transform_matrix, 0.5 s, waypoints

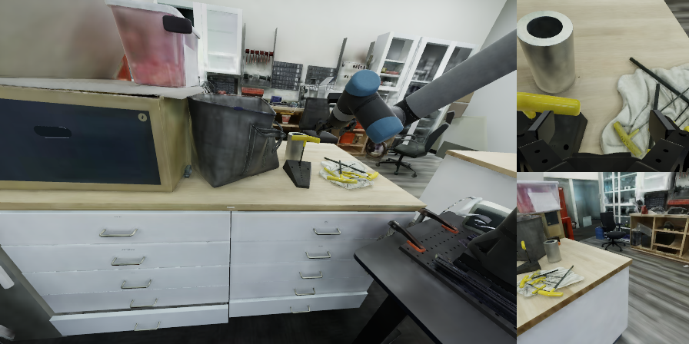R 559 113 222, 62 -42 -66, -49 -87 10, 85. Camera 21 714 386, 79 -41 -45, -42 -90 9
matrix: 0.616 -0.487 0.619 0.559 -0.258 -0.868 -0.425 0.113 0.744 0.102 -0.660 0.222; gripper: 0.085

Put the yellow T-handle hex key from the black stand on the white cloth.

matrix: 0.404 -0.467 0.787 0.531 -0.213 -0.884 -0.416 0.190 0.890 0.000 -0.456 0.184
